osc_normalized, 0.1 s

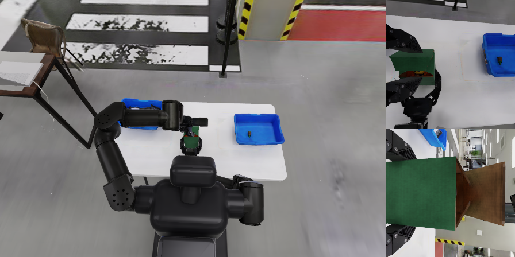R 498 21 105, 100 1 -10, 2 -100 1, 93. L 455 8 270, 32 -25 -91, -94 -1 -33, 49. Camera -150 -28 1323, 50 3 -86, 5 -100 -1

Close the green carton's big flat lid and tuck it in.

[0.000, 0.000, 0.000, 0.000, 0.000, 0.000, 0.00, 0.017, -0.003, 0.019, -0.001, -0.015, 0.009, 0.56]
